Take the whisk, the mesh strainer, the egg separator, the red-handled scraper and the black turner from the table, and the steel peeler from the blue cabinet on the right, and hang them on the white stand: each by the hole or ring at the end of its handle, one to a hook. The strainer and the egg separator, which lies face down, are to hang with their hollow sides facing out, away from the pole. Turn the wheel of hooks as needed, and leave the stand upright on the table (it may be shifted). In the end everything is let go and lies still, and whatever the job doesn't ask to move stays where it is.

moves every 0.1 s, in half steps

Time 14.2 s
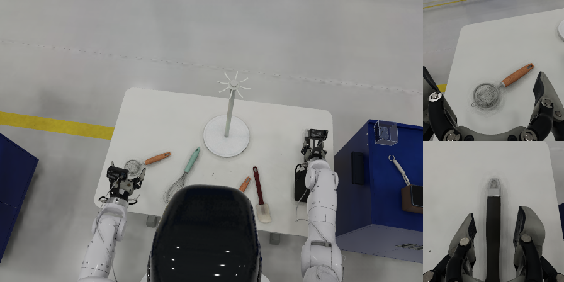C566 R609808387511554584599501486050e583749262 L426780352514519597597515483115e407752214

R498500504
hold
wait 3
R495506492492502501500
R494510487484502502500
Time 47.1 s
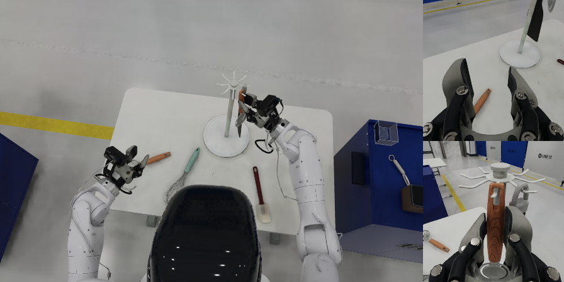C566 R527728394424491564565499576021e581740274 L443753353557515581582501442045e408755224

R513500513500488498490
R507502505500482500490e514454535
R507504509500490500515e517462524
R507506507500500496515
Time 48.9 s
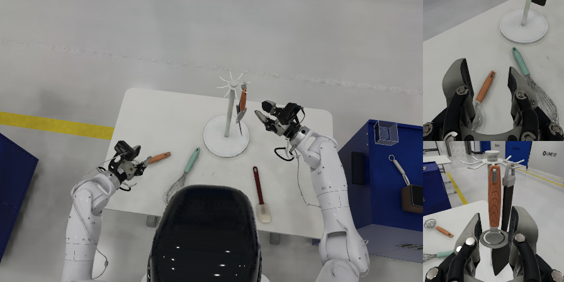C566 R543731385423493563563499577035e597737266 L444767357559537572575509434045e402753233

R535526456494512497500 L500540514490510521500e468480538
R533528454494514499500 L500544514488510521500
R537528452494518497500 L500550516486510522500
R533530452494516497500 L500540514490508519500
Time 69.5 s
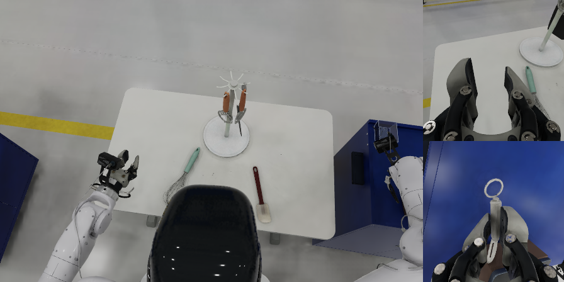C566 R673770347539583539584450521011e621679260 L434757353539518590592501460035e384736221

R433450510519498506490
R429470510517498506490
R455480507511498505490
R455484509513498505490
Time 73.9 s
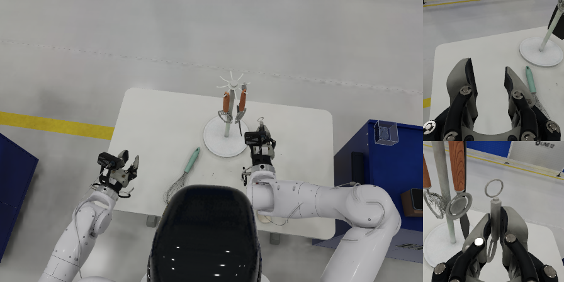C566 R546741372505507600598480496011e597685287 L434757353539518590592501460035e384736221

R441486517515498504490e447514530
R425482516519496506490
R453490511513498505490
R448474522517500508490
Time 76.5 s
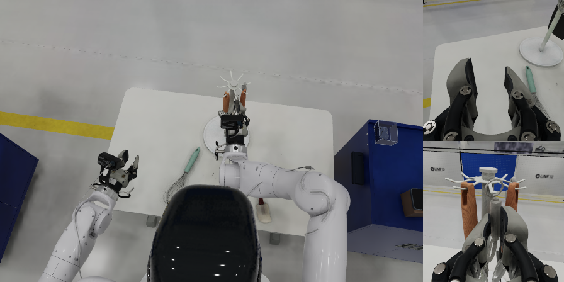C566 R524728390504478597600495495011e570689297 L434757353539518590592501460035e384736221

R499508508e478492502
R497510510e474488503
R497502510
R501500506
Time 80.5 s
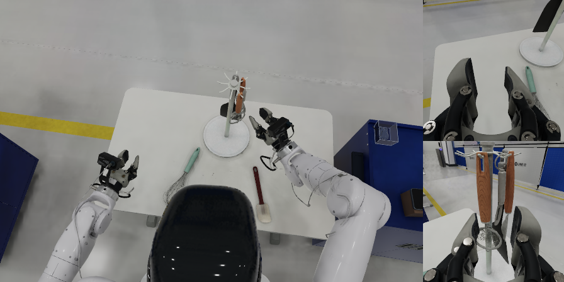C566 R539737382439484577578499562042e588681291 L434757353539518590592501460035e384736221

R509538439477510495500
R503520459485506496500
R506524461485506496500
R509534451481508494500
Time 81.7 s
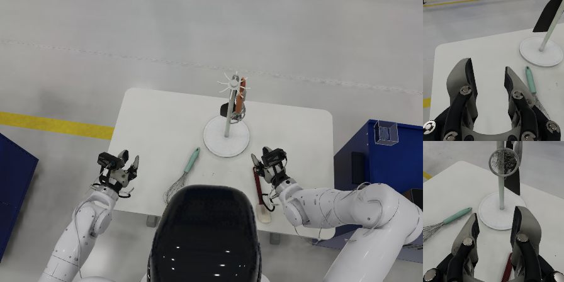C566 R542757356451522585587507548042e597670283 L434757353539518590592501460035e384736221

R507546453477510493500
R508550461477510491500
R508558465473512489500e508506497
R505548473479508492500e508510497
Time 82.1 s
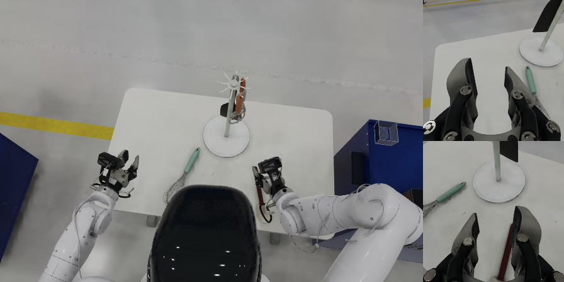C566 R544769347461542582592508539042e597670283 L434757353539518590592501460035e384736221

R504548481479508494500
R510564485473512489500
R505548489479508492500
R504548498481508492500
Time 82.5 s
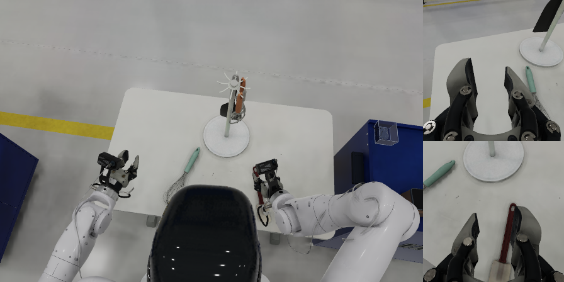C566 R546780344470557576595508531042e595672285 L434757353539518590592501460035e384736221

R508564501475512491500
R504550502479508492500e491520511
R505550506481508492500e491524511
R509562509475512491500
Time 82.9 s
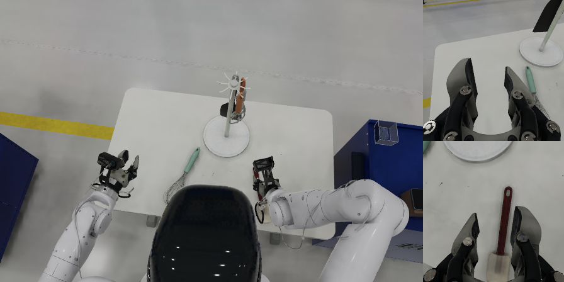C566 R548790344478569569597507524042e593675287 L434757353539518590592501460035e384736221

R507554507479508492500
R505544509483506494500
R507546507483508494500
R503540508485508494500
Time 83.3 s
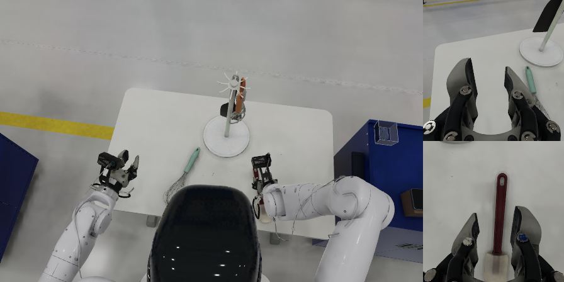C566 R550801345486579559598504518042e588680291 L434757353539518590592501460035e384736221

R503534506487506495500
R500522504492504497500
R500518502494502497500
R500516502494502497500
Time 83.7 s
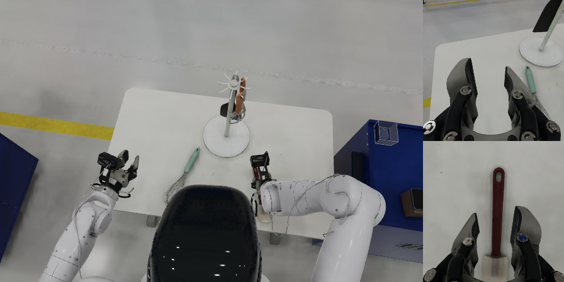C566 R551807346491584553599502514042e585683293 L434757353539518590592501460035e384736221

R500516502494504499500
R500514502494504499500
R500516502494502499500
R500514504494502499500
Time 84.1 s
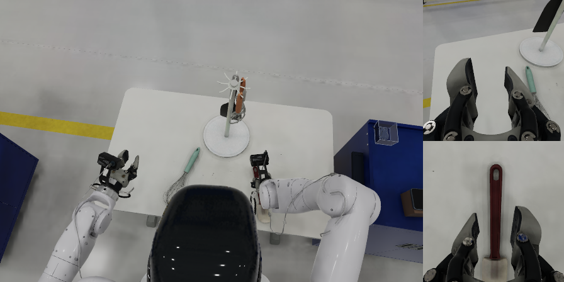C566 R552810346493587550599501512042e583684293 L434757353539518590592501460035e384736221

R500512502
R498506502
hold
hold
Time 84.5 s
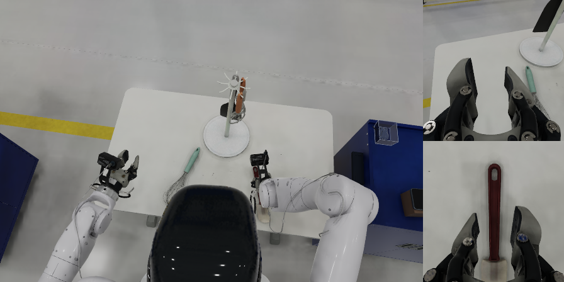C566 R552811347493587549599501512042e582685294 L434757353539518590592501460035e384736221

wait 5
R498506502490500497500
R496514504481502496500
R496520515475500497500
R498528514470500497500
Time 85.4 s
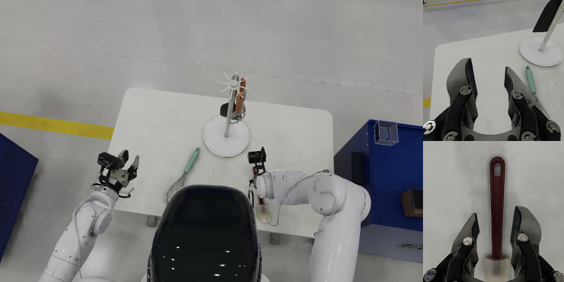C566 R551815347495594534599501512042e578687295 L434757353539518590592501460035e384736221

R502518516481500496500
R501516512494500497492
R500520504498500498492
R500520502498500500494
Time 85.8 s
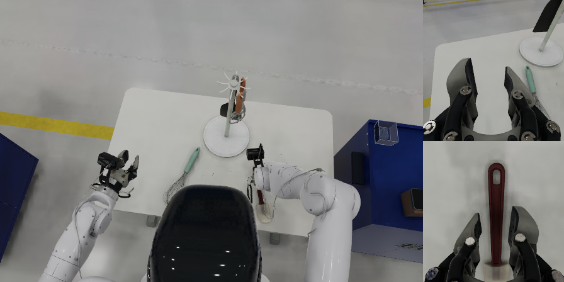C566 R551818349496596528599500511035e574690296 L434757353539518590592501460035e384736221

R500518500
R502516502
R502516502498500498500e478510504
R502516502e476510505
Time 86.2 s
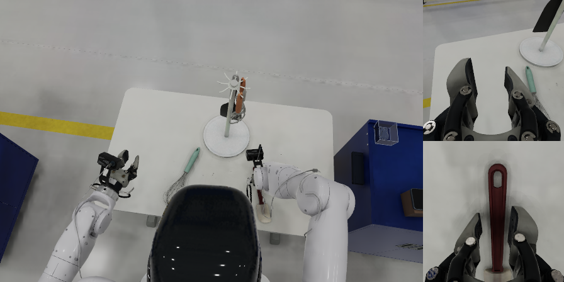C566 R550821349496596527599501511034e572693297 L434757353539518590592501460035e384736221

R504510502
R504506500498500498465
R504504500498500500465
R502504498500500500478
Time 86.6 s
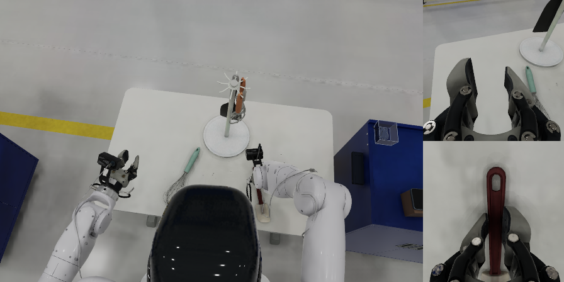C566 R550822350497596526599500511018e571694297 L434757353539518590592501460035e384736221

R504504496500500500483
R504504496500500500483
R504504496500500500483
R504504496
R504504496
R504504496
R504504496
R504476496506500499490
R504450496512500501490
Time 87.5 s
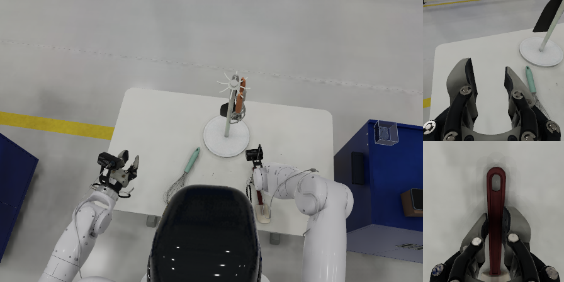C566 R550819349496596529599500512018e572691297 L434757353539518590592501460035e384736221

R496414504522502502490
R489394513532502502490
R470392515535502504490
R462400518536504502490
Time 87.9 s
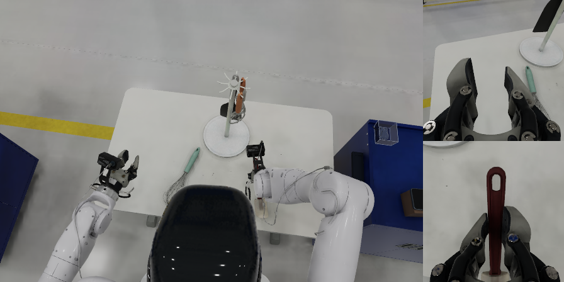C566 R547800352496586550600499510018e577677294 L434757353539518590592501460035e384736221

R452404521536504502490
R452408519536504502490e523482489
R452408521536504502490e523494491
R450412520537504504490
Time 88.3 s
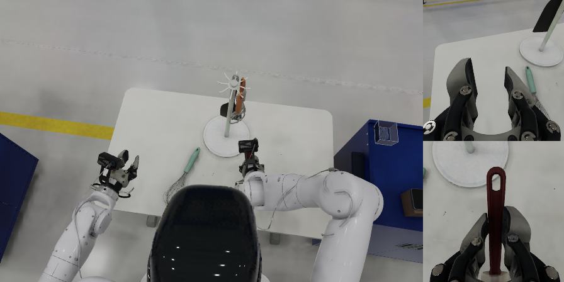C566 R539783357498572570600497506018e580673292 L434757353539518590592501460035e384736221

R450412520537504504490
R452412519536504502490
R452412518536504502490
R448414518536504502490
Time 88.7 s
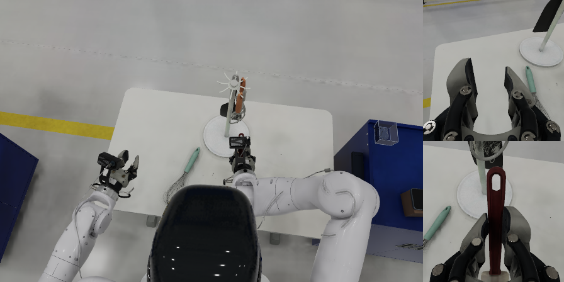C566 R528762362500546589600497501018e578674293 L434757353539518590592501460035e384736221

R448414518534504502490e461494508
R450414518534504502490e451488510
R450406524538502500490
R453408525538504500490
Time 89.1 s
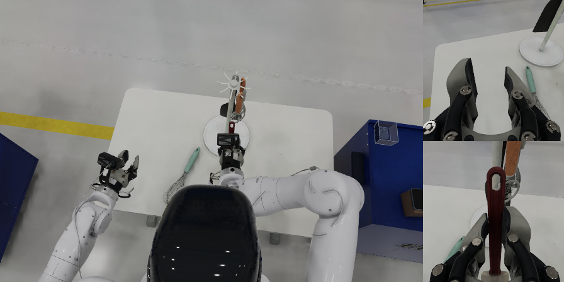C566 R518743367503522598600499497018e570673295 L434757353539518590592501460035e384736221

R469418544536504500490
R483424562534502500490e448484502
R500448552524502499490e455476497
R504468532514500496490
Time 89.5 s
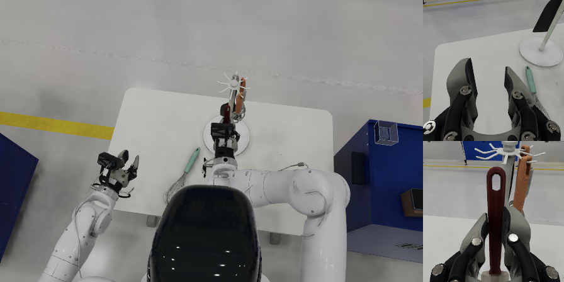C566 R515731376504503600600500496018e562672295 L434757353539518590592501460035e384736221

R506486519506500497490
R504488516506500497490
R504488514e482488498
R504490514504500500490e481486496
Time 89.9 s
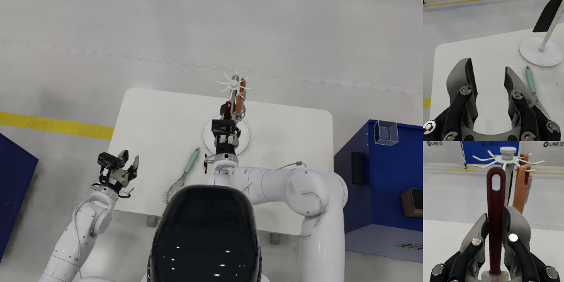C566 R515730379504500600600500496018e560671295 L434757353539518590592501460035e384736221

R504486516506500497490
R506490513
R503494506
R500496502
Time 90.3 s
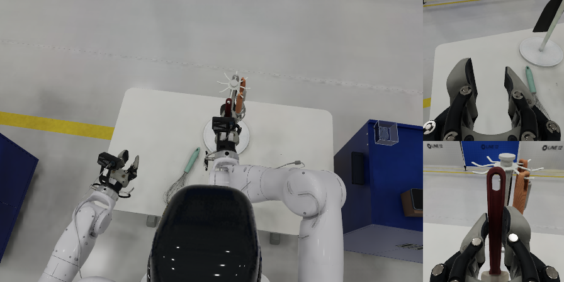C566 R516729381505499600600499495018e559670295 L434757353539518590592501460035e384736221

hold
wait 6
R503504510502500502490
R506510519
R508514519
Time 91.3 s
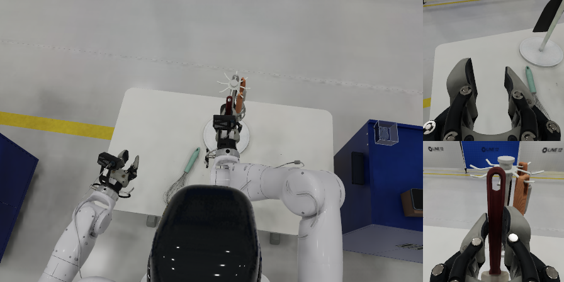C566 R517729383505497600600499495018e559671295 L434757353539518590592501460035e384736221

R506510513502500500490
R503508512
R503510512502500500490
R502508514
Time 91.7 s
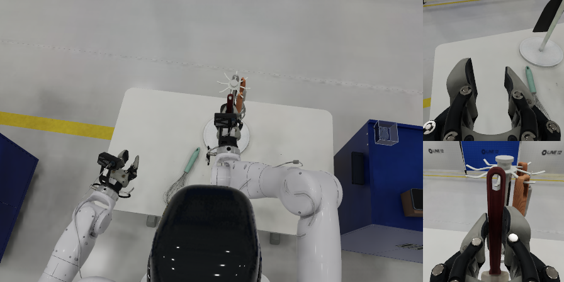C566 R517730386504495600600499496018e558673296 L434757353539518590592501460035e384736221

R502510514502500502490
R501508508
R503510508
R501508510498500500490
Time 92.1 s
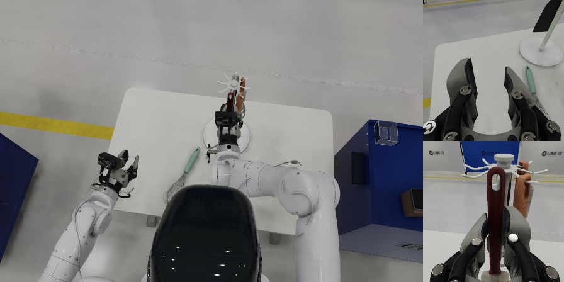C566 R518730388504494600600500496018e557675296 L434757353539518590592501460035e384736221

R503508510
R500506504
R500504500
R500504498
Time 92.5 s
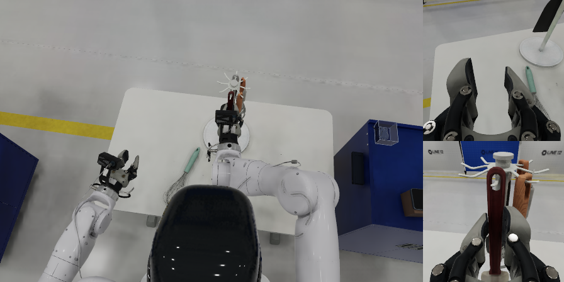C566 R518731389505495600600500495018e557676296 L434757353539518590592501460035e384736221

R500504498
R500504498
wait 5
R504500500500490500490
R508502501500482500490
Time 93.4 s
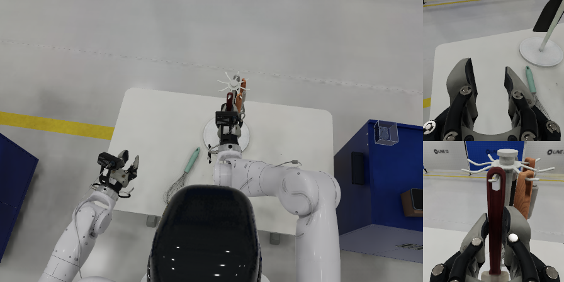C566 R517732389499495600600500501017e559675296 L434757353539518590592501460035e384736221

R520500502502476498490
R522500502502470498490
R527500503502468498490
R529500505502468498490
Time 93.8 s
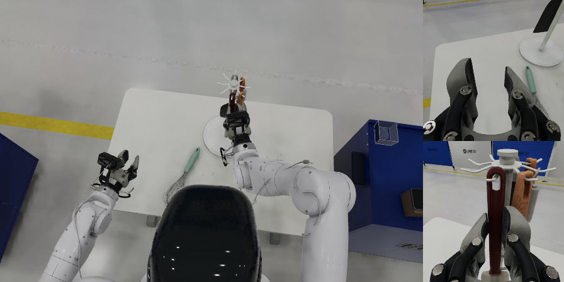C566 R520732389476493597597500524017e565672295 L434757353539518590592501460035e384736221

R529502507502468500490
R527502509502468500490e544506495
R528502513502468498490e542512497
R528502513502470500490
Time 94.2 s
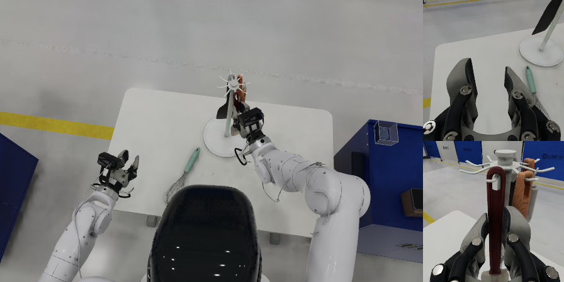C566 R523732390454492588589501546017e572672294 L434757353539518590592501460035e384736221

R521502510502484498490
R517504510502486498490
R511504507500478500490
R517504510502480500490
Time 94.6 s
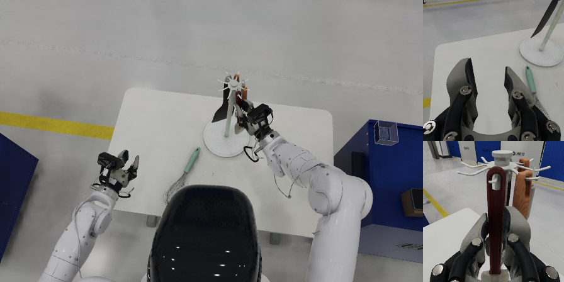C566 R525732391439491579579500561017e575676294 L434757353539518590592501460035e384736221

R517504510502482500490
R515504508502482500490
R511506507502492498515
R509506505500500498515
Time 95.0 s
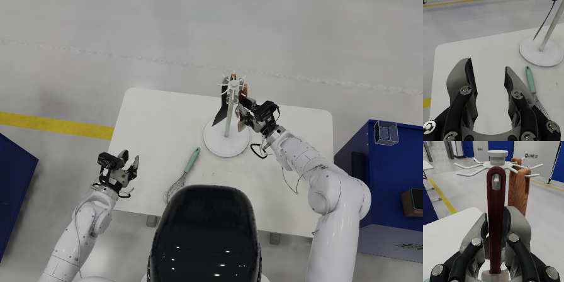C566 R527732393432490573573500568023e576679295 L434757353539518590592501460035e384736221

R502504502500500498513
hold
hold
hold
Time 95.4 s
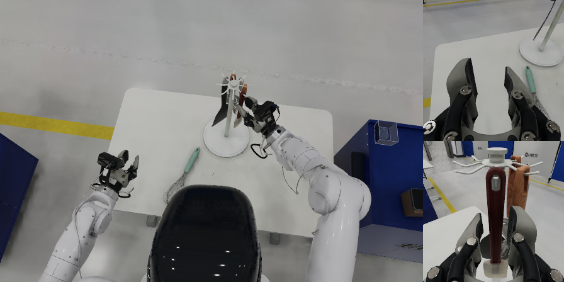C566 R527733393432490573573499568031e576679295 L434757353539518590592501460035e384736222

R516500484 L517518506492502501513
R532502466 L532534513486504500513
R549504456498504500500 L540542518482504498509
R553504452 L542544519482504498500
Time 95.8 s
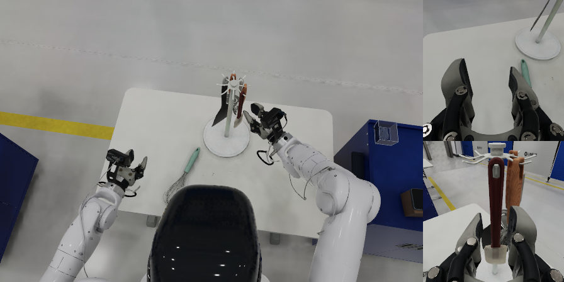C566 R534734386432491573573500568031e580676293 L440765355541528587591496458048e386739226

R547502454498504500500 L540538518486504498500
R547512456496508496500e548480477 L542540517484504498500
R547520454494512497500e551482474 L544544519482504498500
R547520456494514499500 L544542519484504498500
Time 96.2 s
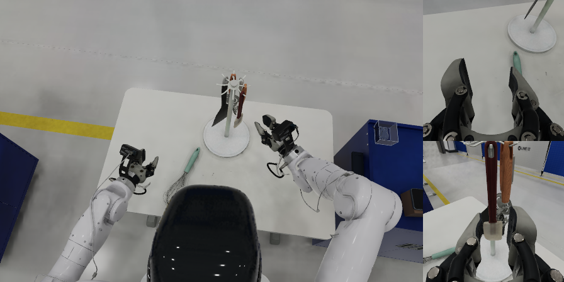C566 R543737377437495577578500563031e589672289 L449774358544538582589490456049e390744234

R543522457492514497500 L544542519482504498500
R547526456492516497500 L546546519480504498500
R546524459492516497500e545496473 L544542519484504498500
R545526457492516497500e551500468 L544544519484504498500
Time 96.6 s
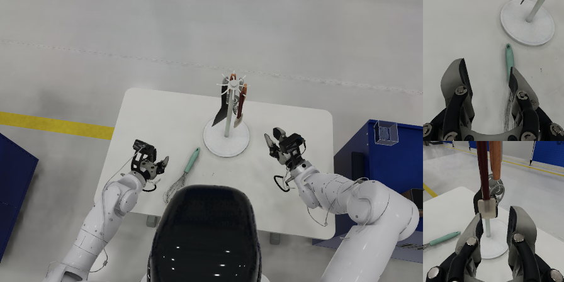C566 R553743368446501584584501554031e595670284 L457783362547548575588484456049e396748242

R547524454494516499500 L546546519482504498500
R543526457492514497500 L546542519482504498500
R545528457492514497500 L546542519482504498500
R547526456494516497500e541504469 L547546521482506498500
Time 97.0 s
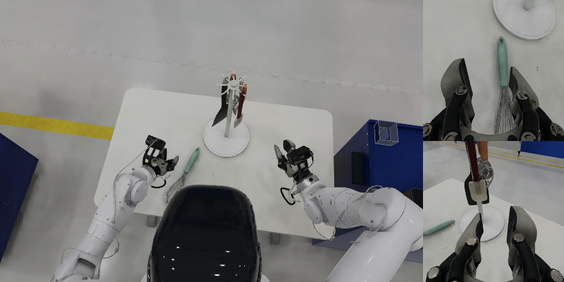C566 R562749359455507589589501545031e602670280 L466793366549557566587477456049e403750251

R547528456492516497500e542506465 L544544519482506500500
R544524459492516499500 L540540518484504500500
R536520464494512497500 L538534516486504498500
R533518468494510497500 L531530511488504499500
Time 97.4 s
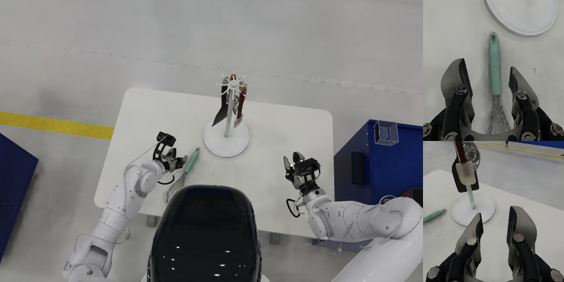C566 R570754351464513592593501536031e608671275 L474801369551564557585471456049e410751259

R528514477496510498500e525508475 L525524509490502499500
R518508484498508500500e526510477 L519516508494502499500
R513506487498506500500 L517514506494502499500
R511506489 L515512504
